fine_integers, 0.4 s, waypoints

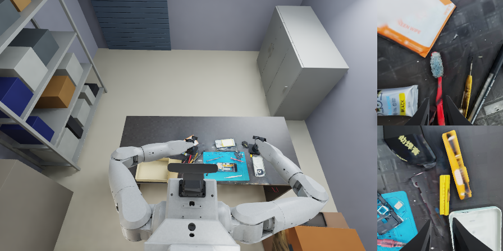R 553 -467 58, 17 -2 -99, -15 -99 -1, 23. L 563 -4 43, 24 -10 -97, -36 -93 1, 18. Camera -118 12 1424, 55 1 -83, 1 -100 0
55262,-46713,5788,31155,-2380,2614,2273,56281,-373,4304,30109,-5570,3934,1759

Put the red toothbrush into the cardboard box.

55506,-46692,6055,31154,-2355,2547,2296,55962,-437,1063,30015,-5841,3922,1746
